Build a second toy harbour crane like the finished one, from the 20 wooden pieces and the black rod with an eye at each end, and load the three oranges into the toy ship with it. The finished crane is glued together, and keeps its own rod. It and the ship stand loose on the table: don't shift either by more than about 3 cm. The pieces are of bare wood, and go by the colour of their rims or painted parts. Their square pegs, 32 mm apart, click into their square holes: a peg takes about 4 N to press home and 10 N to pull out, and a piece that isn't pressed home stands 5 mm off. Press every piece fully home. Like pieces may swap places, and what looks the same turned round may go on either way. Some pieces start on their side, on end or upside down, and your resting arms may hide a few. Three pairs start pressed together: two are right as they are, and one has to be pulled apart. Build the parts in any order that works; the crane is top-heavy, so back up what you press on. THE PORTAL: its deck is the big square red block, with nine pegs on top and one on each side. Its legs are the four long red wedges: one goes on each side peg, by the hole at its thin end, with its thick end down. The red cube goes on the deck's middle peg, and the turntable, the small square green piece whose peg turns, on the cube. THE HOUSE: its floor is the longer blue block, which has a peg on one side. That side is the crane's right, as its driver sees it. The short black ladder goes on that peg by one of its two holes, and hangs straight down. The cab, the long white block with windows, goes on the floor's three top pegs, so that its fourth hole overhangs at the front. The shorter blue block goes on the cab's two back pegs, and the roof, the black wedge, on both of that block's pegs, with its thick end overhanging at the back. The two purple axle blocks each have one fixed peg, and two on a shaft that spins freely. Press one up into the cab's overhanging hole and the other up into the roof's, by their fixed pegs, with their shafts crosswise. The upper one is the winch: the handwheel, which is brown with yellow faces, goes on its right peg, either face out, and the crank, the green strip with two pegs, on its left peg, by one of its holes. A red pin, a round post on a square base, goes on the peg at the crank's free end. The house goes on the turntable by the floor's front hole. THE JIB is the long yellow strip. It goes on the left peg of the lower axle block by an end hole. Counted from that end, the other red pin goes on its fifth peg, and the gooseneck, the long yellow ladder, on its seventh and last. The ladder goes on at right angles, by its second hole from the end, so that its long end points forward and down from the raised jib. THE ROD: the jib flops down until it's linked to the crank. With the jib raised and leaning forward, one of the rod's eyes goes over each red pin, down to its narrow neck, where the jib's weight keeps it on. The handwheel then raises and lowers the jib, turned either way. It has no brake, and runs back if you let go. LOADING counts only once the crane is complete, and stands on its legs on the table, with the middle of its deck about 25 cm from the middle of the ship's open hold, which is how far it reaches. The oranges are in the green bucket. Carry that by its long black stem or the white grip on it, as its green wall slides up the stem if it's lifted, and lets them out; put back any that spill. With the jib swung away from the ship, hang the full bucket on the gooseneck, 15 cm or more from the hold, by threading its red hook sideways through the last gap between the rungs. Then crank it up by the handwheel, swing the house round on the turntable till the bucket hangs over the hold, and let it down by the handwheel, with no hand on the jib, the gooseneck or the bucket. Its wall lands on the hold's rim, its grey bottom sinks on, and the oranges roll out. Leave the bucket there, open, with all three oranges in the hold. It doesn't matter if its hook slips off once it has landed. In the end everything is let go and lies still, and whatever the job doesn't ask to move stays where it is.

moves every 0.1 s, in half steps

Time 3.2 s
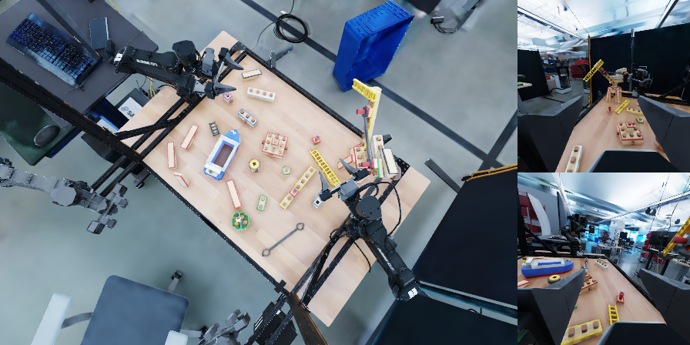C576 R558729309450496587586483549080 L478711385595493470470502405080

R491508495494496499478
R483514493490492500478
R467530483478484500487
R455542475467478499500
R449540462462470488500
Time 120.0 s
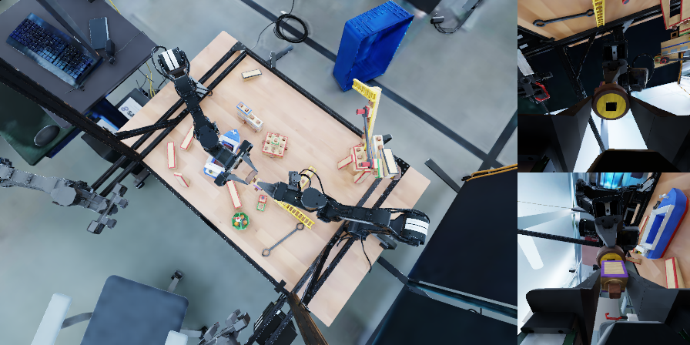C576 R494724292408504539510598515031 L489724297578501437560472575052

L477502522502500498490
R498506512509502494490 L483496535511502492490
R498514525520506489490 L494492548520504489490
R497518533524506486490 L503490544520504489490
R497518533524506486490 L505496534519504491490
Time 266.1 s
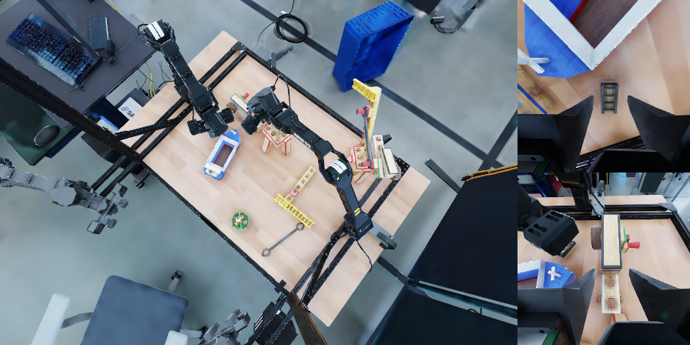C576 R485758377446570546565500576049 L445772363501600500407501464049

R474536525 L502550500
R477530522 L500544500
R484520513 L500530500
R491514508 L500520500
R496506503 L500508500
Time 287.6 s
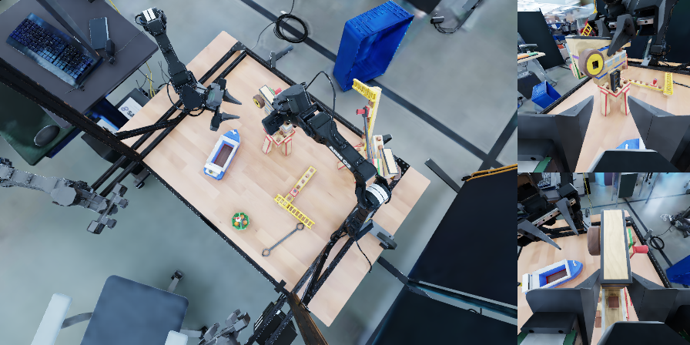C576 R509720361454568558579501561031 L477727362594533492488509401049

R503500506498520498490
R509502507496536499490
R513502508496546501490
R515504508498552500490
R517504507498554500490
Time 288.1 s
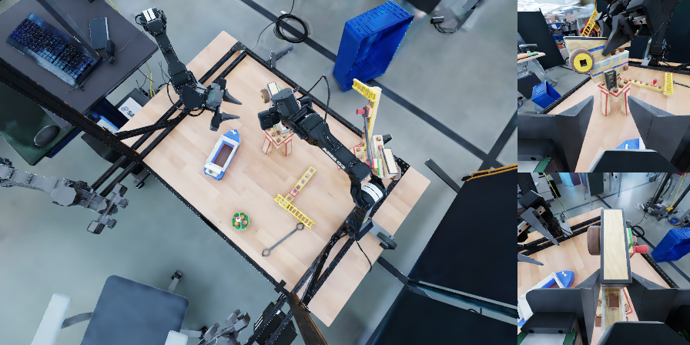C576 R513720362477569568595501530031 L477727362594533492488509401049

R517502505498554500490
R517504503498550500490
R512504500500536500490
R506504499500524500490
R502504500500512500490
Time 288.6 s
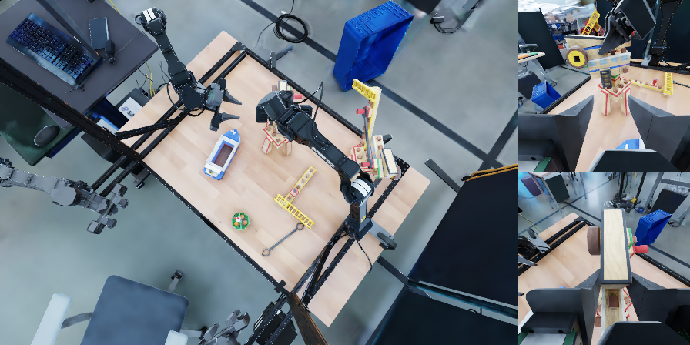C576 R516720363501569572600501498031 L477727362594533492488509401049

hold
R498504500
R498504500
hold
R498504500
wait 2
R500502498498500498519 L508498489499500496490
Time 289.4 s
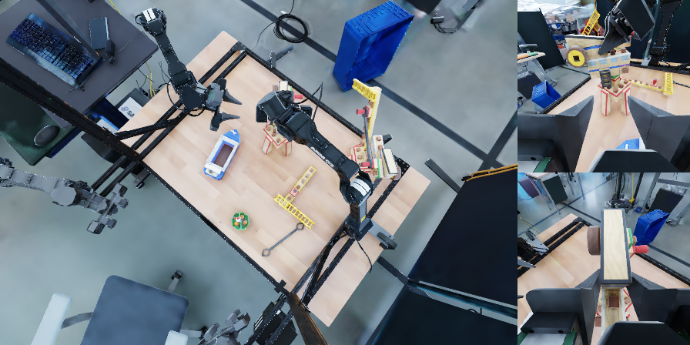C576 R516720363502569572600501496032 L478727362594532492488509401048

R500502498498500498519 L517500477497500494490
R499498496500500500517 L532502458496498488493
R501488496 L544504446495498483500
R503472479 L548508446493496479500
R500460465 L547512450493496479500
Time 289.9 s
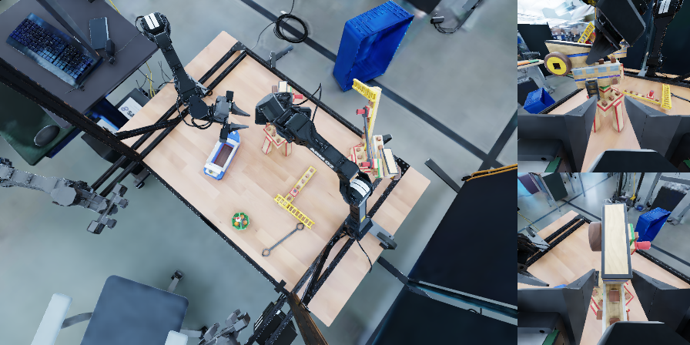C576 R515719359501571571600501498049 L487729351598520492491505401039

R507456446500502500500 L542518461493494479500
R516460435498504500500 L539522467493494481500
R534488420494510501500 L533526480495492481500
R546514409492516503500 L528526487495492481500
R549554413490522502500 L518520497496494486500
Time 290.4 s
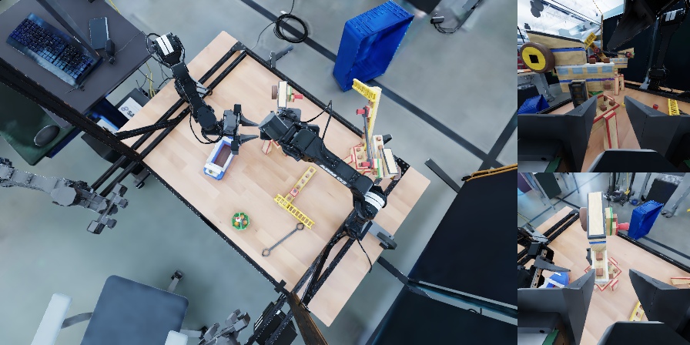C576 R521716340506574567599502490049 L495734345600502497497501400039

R544580422490528502500 L510514500497496492500
R536602435492532501500 L504508501
R532612446494534499500
R533614452498534498500
R535614454499534496500
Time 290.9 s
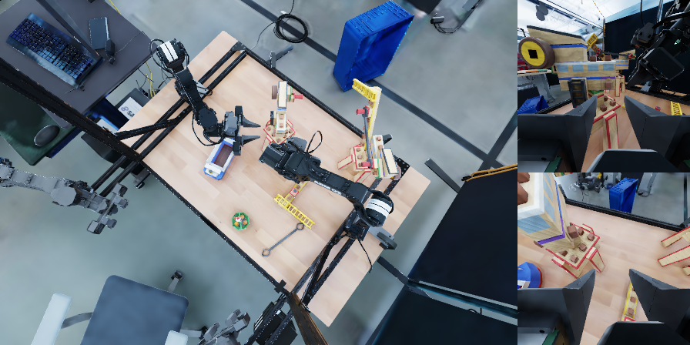C576 R531743325524577559593500463049 L496736345600500498498500400039

R543612453503534495500
R549608452505532495500
R557596452507530495500
R561586452510530496500
R551560463510522496500
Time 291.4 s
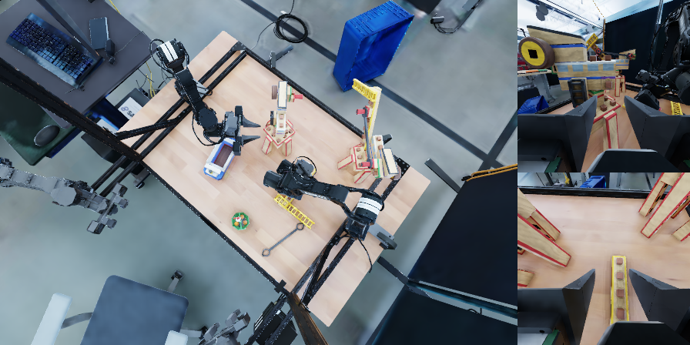C576 R544768312542573554579499439049 L496736345600500498498500400039

R537538476508514497500
R515514492504506497500
R504502499
R498496502
R498496502
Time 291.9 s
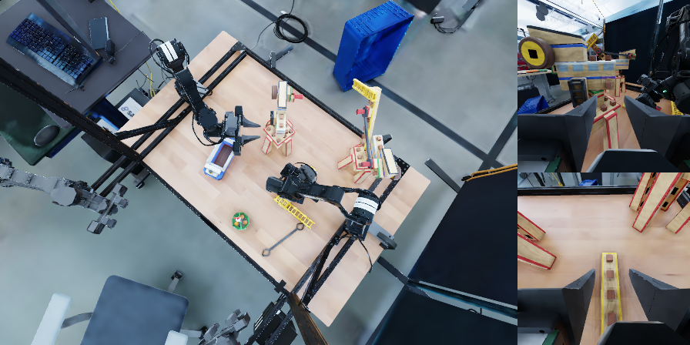C576 R547772310545571554577500436049 L496736345600500498498500400039

R498496502
R498496502
R498496502
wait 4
R505508505 L508496499500500498492
R508516511 L516496499498498498492
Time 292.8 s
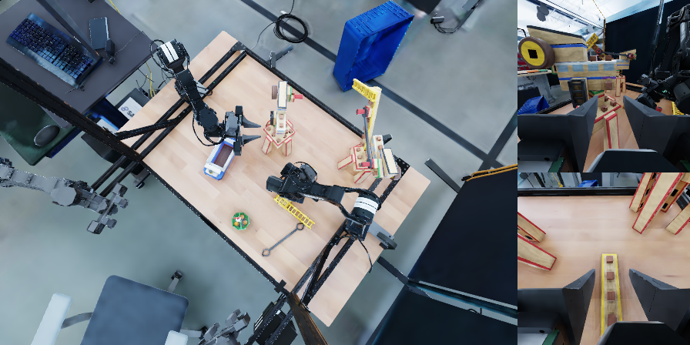C576 R548772311545571554577500436049 L497736345600500499499500400034

R518530521 L530494499497498496495
R523538529 L540494498
R525536528 L542494499
R520530523 L540496498500500498500
R514522514 L534498499
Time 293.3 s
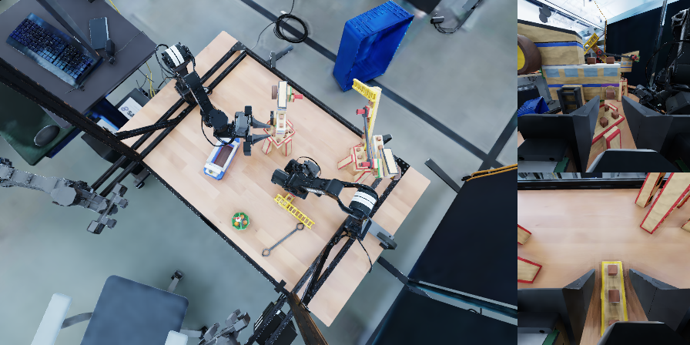C576 R552780317545571554577500436049 L507735345600498500500499400032

R509514509 L528498499
R503506504 L518498499
L512500500
L506500499
hold
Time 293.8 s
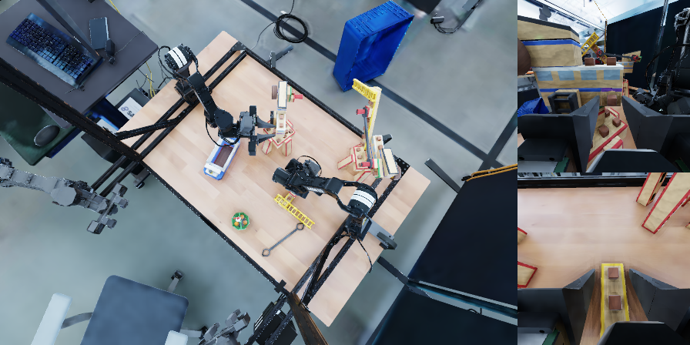C576 R553781318545571554577500436049 L511735345600498500500499400032

hold
hold
hold
R502500500500500500460 L500500500500500500468
R500500500500500502460 L500500500500500500468
R500500500500500502463 L500500500500500500481
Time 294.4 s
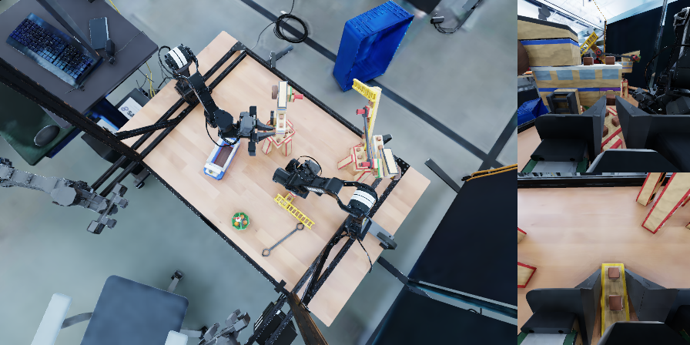C576 R553781318545571554577500436031 L511735345600498499499499400013

R500498500500500500470 L500500500500500500488
R500500500500500500470 L500500500500500500488
R500500500500500500470 L500500500500500500488
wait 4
R500488500 L498500500502508500490
R498478500 L498500502504514499490
R496468503502506510490 L495500505508528499490
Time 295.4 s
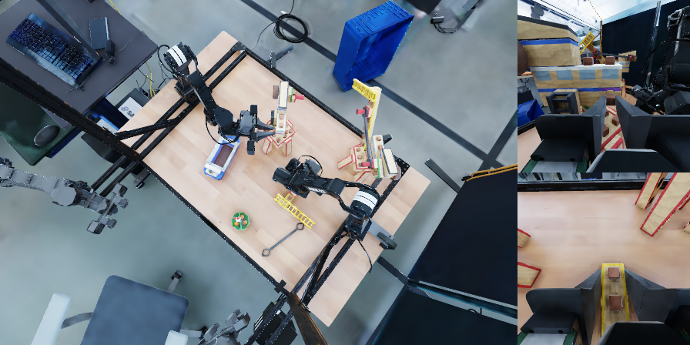C576 R553778318545572554577500436031 L510735345600498492492500400013

R492462503503514520490 L491500508512538498490
R481468509504528540490 L489502510515546495490
R470476513505538556490 L490502512515546495490
R464480516503544566490 L490502514515546493490
R459476521503546570490 L490502512513544494490
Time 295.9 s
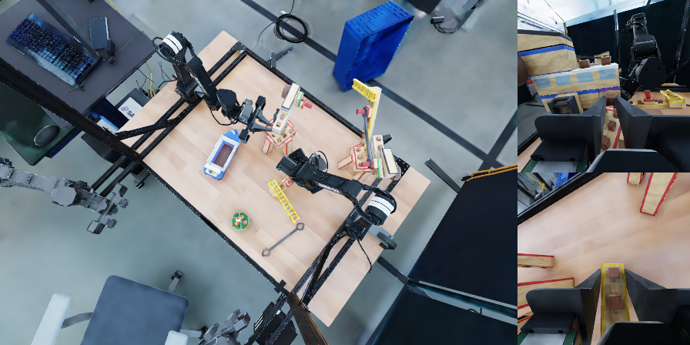C576 R547771321527585546549529418031 L508735348589498455455511411013

R457468523501548571490 L491502509509532494490
R455460525501546571490 L493502507506522497490
R456448527502544573490 L496502503504510499490
R456442529500544573490
R458428529496542574490
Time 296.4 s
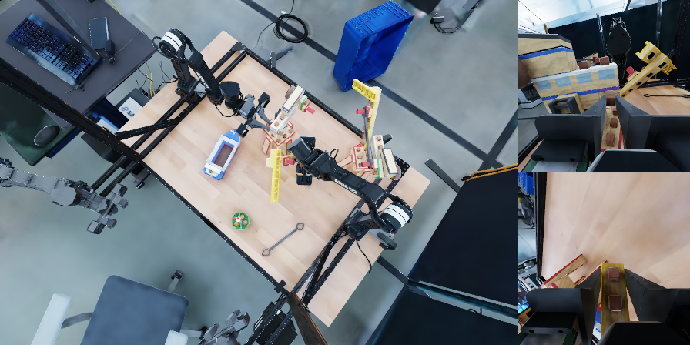C576 R536760327489589543489542410031 L507735349582498443444515419013

R460418529494540574490
R464406528494536576490
R466400528494532574490
R464416530493524558490
R460434531495516543490
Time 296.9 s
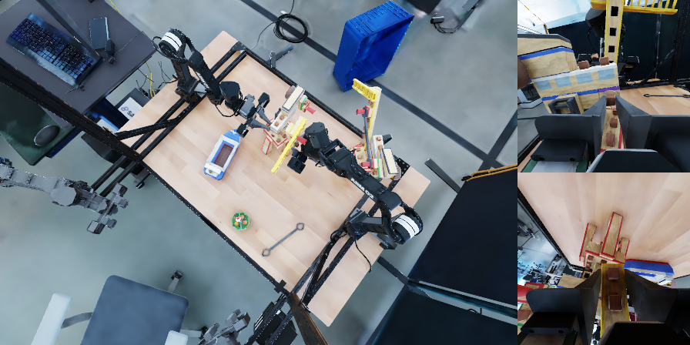C576 R527739335453574547446518418031 L507735349582498443444515419013

R464464526498506523490
R471486523499504508490
R484500511
R496500503
hold
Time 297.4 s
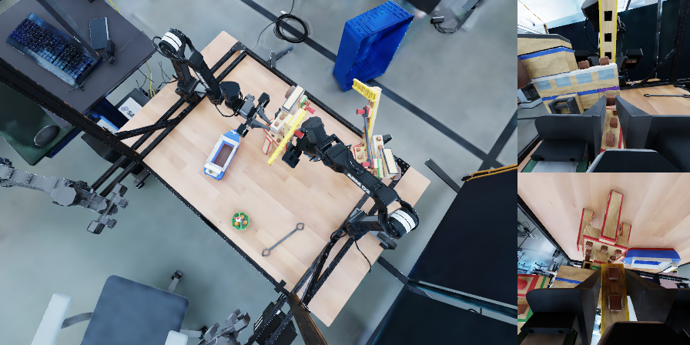C576 R523736338449572548443514419031 L507735349582498443444515419013

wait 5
R494498503
R488498504502502500490
R483496509502504500490
R482498511502506500490
R484498511
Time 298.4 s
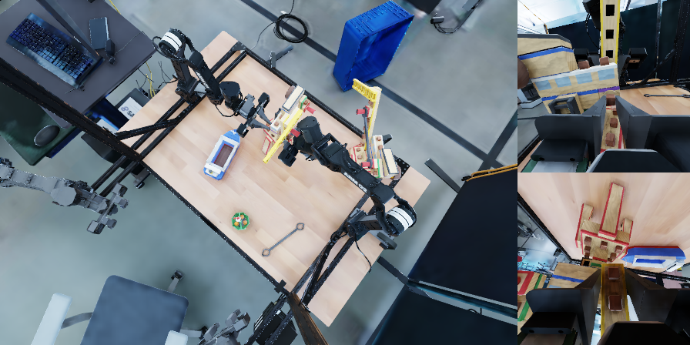C576 R519735340451571550441515420031 L507735349582498443444515419013

R487498508
R491498508
R491498508
R495500505
R497500505
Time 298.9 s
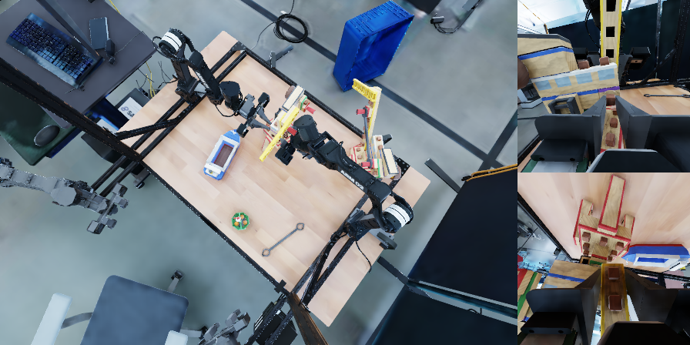C576 R517735341451571550441515421031 L507735349582498443444515419013

hold
hold
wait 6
R496498501
R494498503
R493498507502500502490
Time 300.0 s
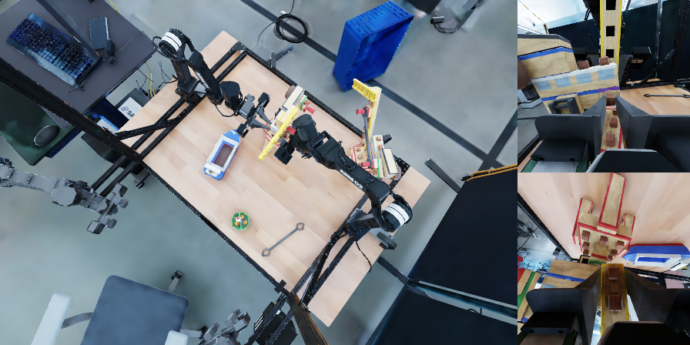C576 R517735342451571550441515421031 L507735349582498443444515419013

R491498508
R493498505
R495498505
R496500503
hold
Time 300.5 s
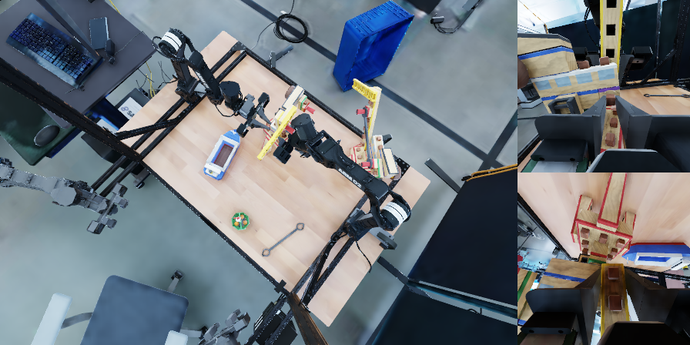C576 R516735342450571550441515421031 L507735349582498443444515419013

hold
hold
R504500499
R507502495498500498490
R506502497
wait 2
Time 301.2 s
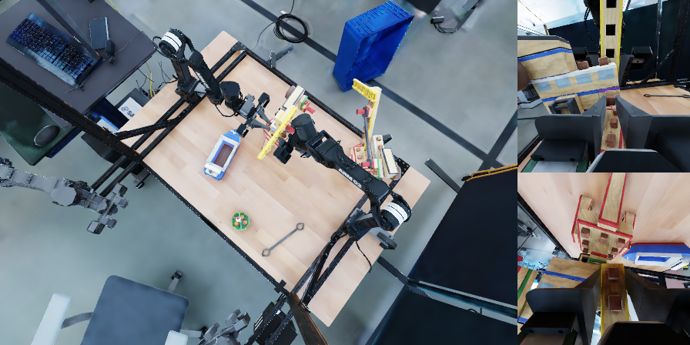C576 R516735342450571550441515421031 L507735349582498443444515419013

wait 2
R502502500500502500519
R500500500500500500519
R502498498500500500517
R501494496
R512482486
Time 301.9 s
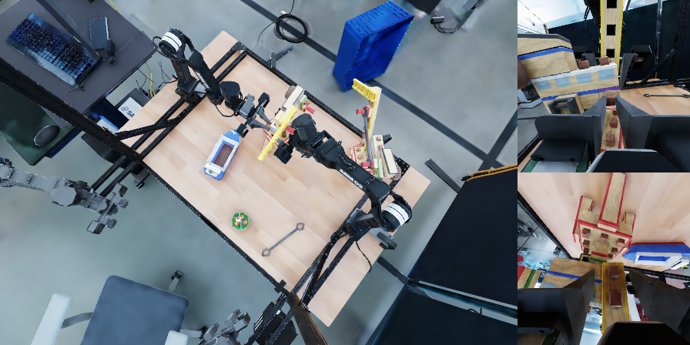C576 R517734342451571550441515421049 L507735349582498443444515419013

R523470478
R529460455498496498500
R530458434497492494500
R523468405494484489500
R518482386492478485500
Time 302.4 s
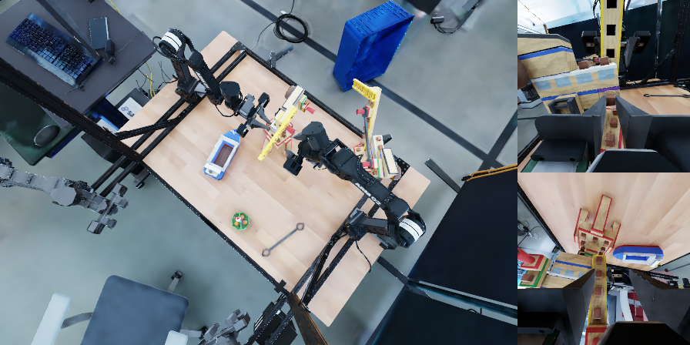C576 R523725325450575544448515416049 L507735349582498443444515419013

R506510377489470482500
R496530377488464478500
R483554381488458474500
R477566384489456471500
R478576388491454469500
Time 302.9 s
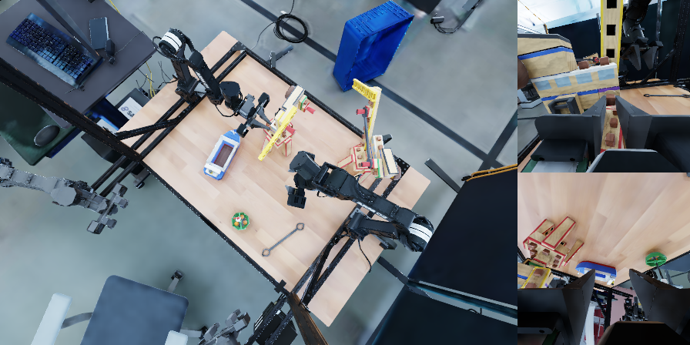C576 R520735295457588520482513402049 L507735349582498443444515419013

R480580390493452469500
R490582390493452469500
R498580389495450468500
R513580391499450466500
R521580393500448465500
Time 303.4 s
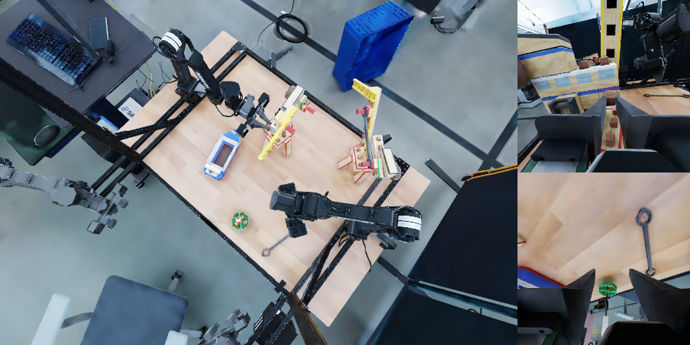C576 R519755267479598501528507404049 L507735349582498443444515419013

R534576399502448465500
R544570406503450467500
R538550433502462477500
R529534457504474485500
R514516484503488491500
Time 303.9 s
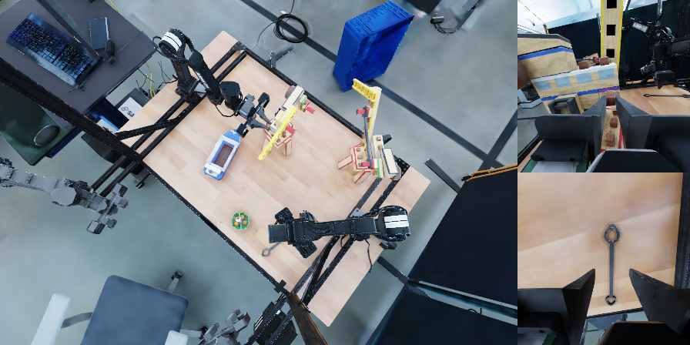C576 R527768250500600500559500419049 L507735349582498443444515419013

R505506493
hold
hold
hold
hold
hold
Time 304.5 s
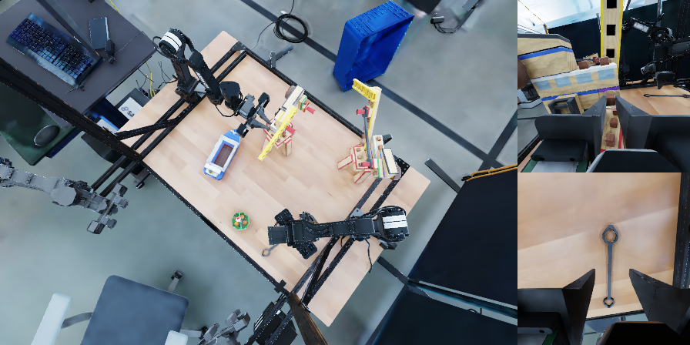C576 R528768250501600500559500419049 L507735349582498443444515419013

R498512500500500500477
R498522502500500502477
R498540500500500502486
R500552500
R500552500
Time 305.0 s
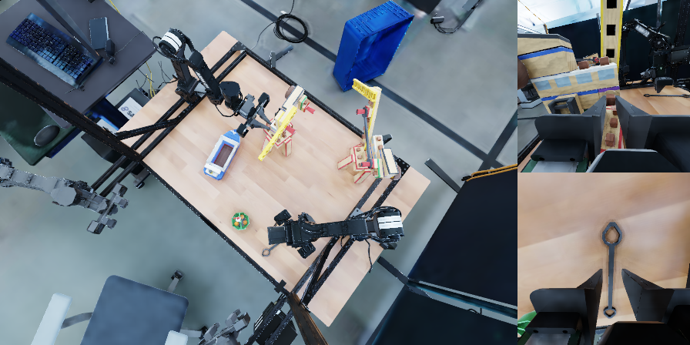C576 R527776250500600500559500419027 L507735349582498443444515419013

R500544502
R500530500
R500518500
R500508500
hold
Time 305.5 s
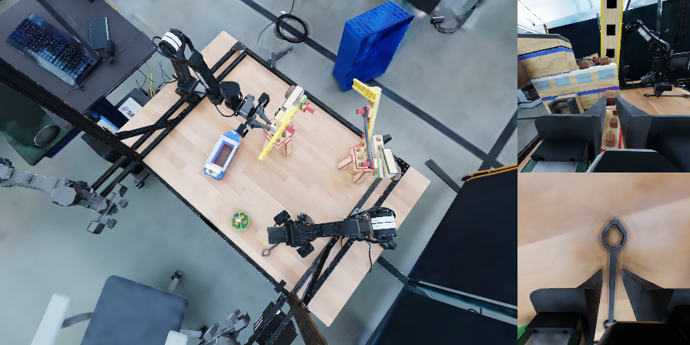C576 R527782250500600500559500419027 L507735349582498443444515419013

hold
hold
hold
R500500502500500498473
R498500500500500500473
R500500500500500500486
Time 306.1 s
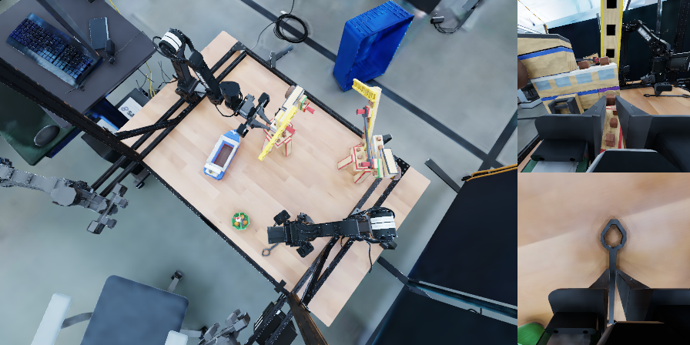C576 R527782250500600500559500419008 L507735349582498443444515419013

R502500500500500500493
R500500500500500500493
R500500500500502500493
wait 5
R500490500 L500498502500506500490
R500480500 L501500506500512500490
R490458514506500511493 L499500508500526500490
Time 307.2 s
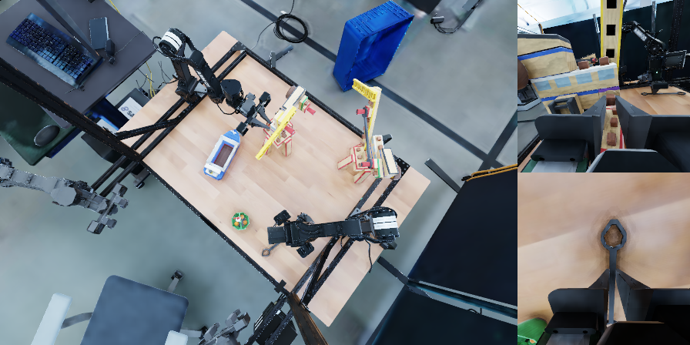C576 R527779250499600501559501419008 L507735350578498438439516422013

R484442527511500520493 L498498511500536498490
R467428556523502541493 L498500512502544500490
R458422576534506557493 L498500512502546500490
R458416594541512566493 L498500514502544500490
R461408597543518568493 L498500514502542498490
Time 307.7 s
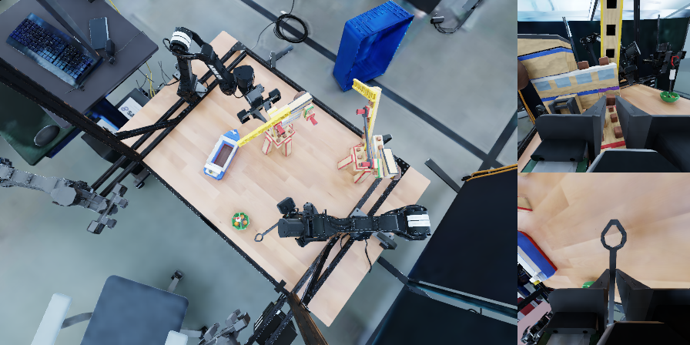C576 R519761267460588527544544422008 L506735353551498414415515450013

R466404603545524564493 L500500512500530498490
R470402602544528560493 L499500508500522500490
R475400605541532554493 L501500504500510500490
R478400605539534552493
R493402606538538549493
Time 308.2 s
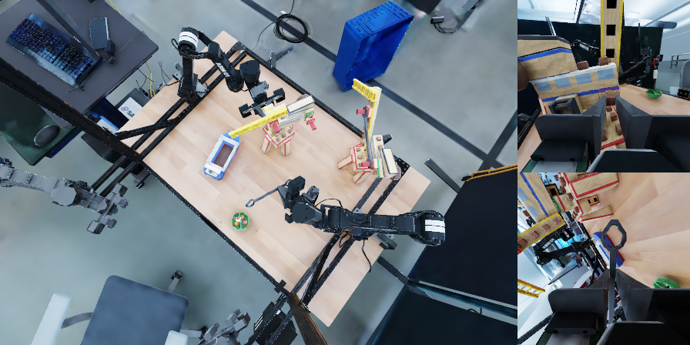C576 R512736293439543566494581441008 L506735354539498408409515461013

R503402607538542547493
R522410600535544543493
R535416594533544539493
R535440567523534529493
R529460544515524518493
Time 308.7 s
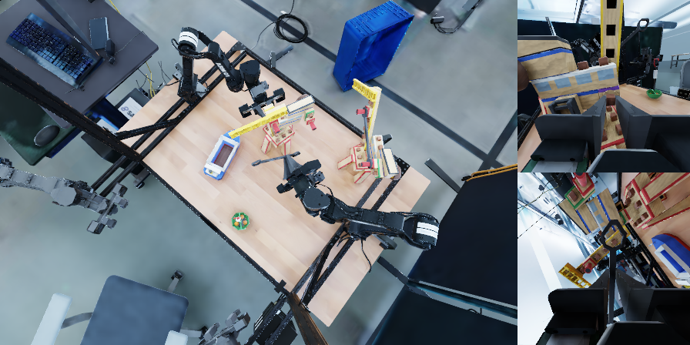C576 R518716315458505591452584474008 L506735354539498408409515461013

R515484518507510507493
R507494505
hold
hold
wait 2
R505504507 L500498500499500504490
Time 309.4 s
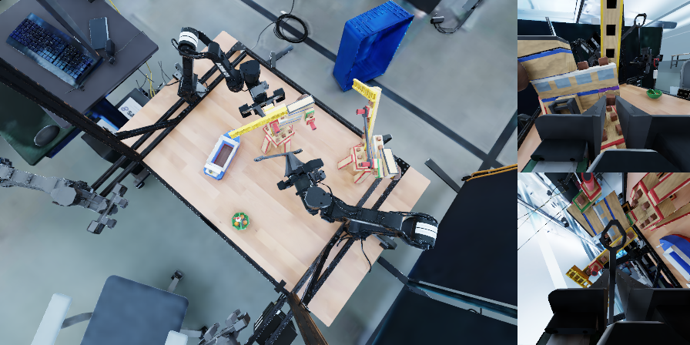C576 R520715316461502592450583477008 L506735354539498408409515461013

R515504518 L500500498497500509490
R530508534500500502493 L500500500497500507490
R540510544
R547514551500496502493
R549512551
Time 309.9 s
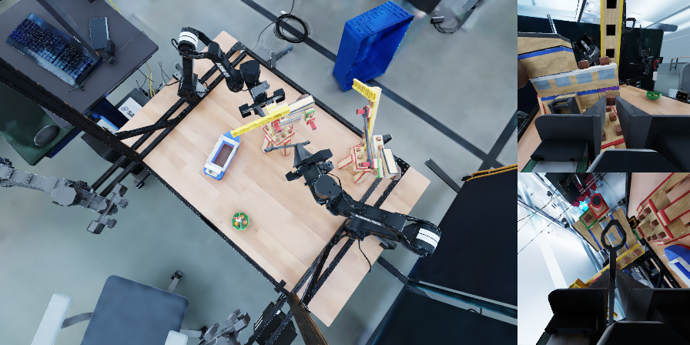C576 R529718326460502592449583476008 L506735354539498408409512461013

R551512551501496504493
R548512549
R536508537
R522506523
R510502511
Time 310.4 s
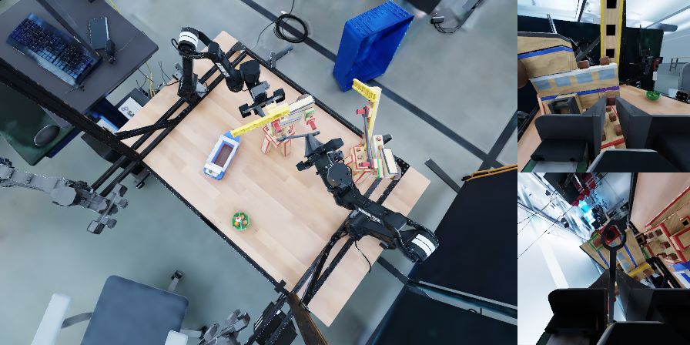C576 R538720335459501591448582476008 L506735354539498408409511461013

R505502503
hold
hold
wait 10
R498500502502498502493
R499498506
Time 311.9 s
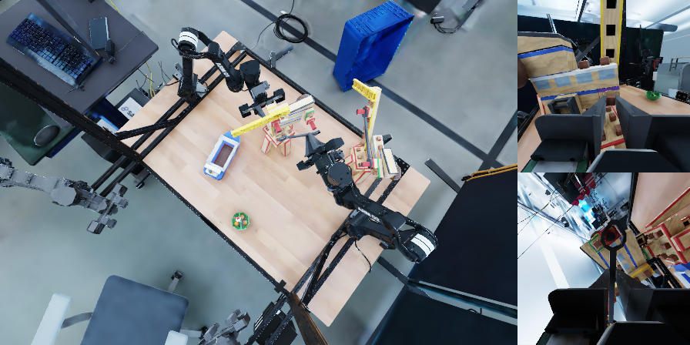C576 R538720336459500591448582476008 L506735354539498408409511461013

R500500510
R496500515500496500493
R496500515
R496498511
R495500509502500502493
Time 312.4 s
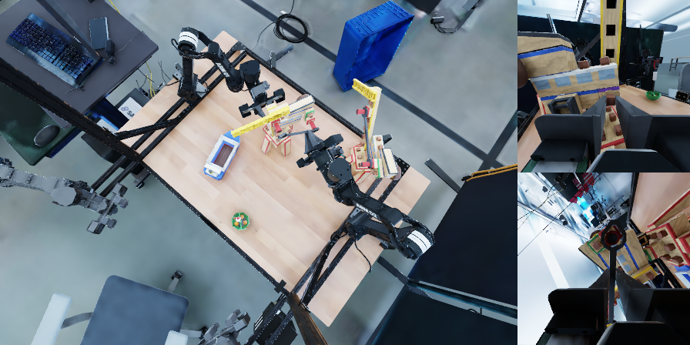C576 R537720339457500590448582475008 L506735354539498408409511461013

R497500507
R499500504
R499500504
R499498504
R499500504
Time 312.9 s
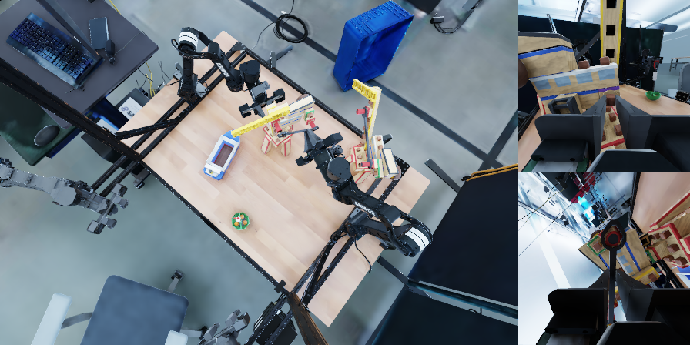C576 R537720340457499590447582476008 L506735354539498408409511461013

R499500504
R499500506
R497500505
R495500505
R495496505
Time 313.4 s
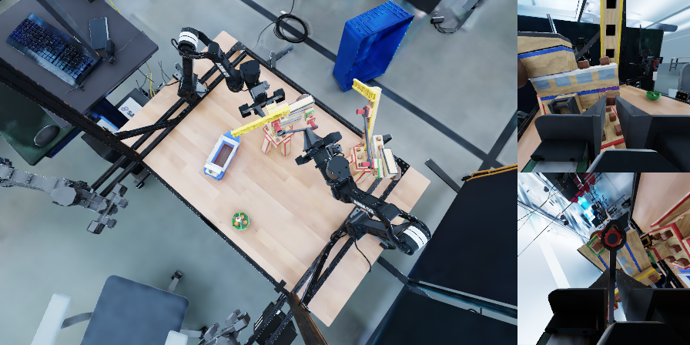C576 R537720341457499590447582476008 L506735354539498408409511461013

R492496503
R495498505
R495500505
R499498504
R500498502498502500493
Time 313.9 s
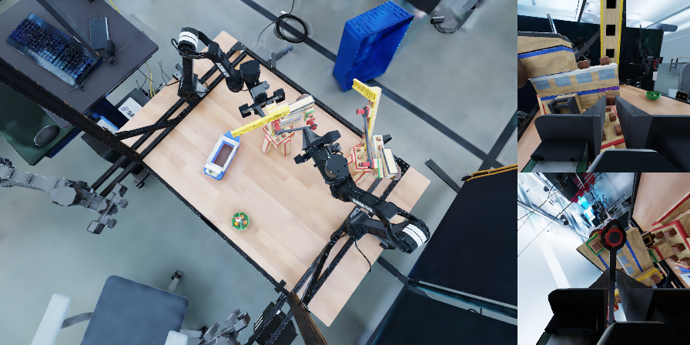C576 R536720342457499590447582476008 L506735354539498408409511461013

R500498502
R501498504
R503498504
R503502504500502500493
R498506502
